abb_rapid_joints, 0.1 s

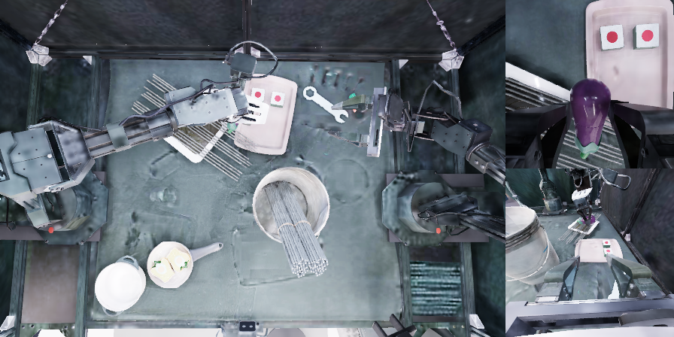R joints -71 -17 62 95 57 -132, 201 -205 164, 14 93 -34, 99 -14 1, 52. L joints 23 25 -11 12 68 -58, 230 26 121, 24 -6 -97, -23 -97 0, 33. Camera 3 -2 882, 12 -2 -99, 1 -100 2
T_ROB_R: MoveAbsJ [-70.9,-17.4,62.1,94.9,56.6,-131.6], vmax, fine, tool0;
T_ROB_R: g_MoveTo 51.7;
T_ROB_L: MoveAbsJ [23.1,24.7,-11.2,12.1,68.1,-58.2], vmax, fine, tool0;
T_ROB_L: g_MoveTo 32.5;

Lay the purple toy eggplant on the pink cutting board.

T_ROB_R: g_MoveTo 52.2;
T_ROB_L: MoveAbsJ [21.6,32.4,-20.4,13.1,70.5,-63.2], vmax, fine, tool0;
T_ROB_L: g_MoveTo 25.5;
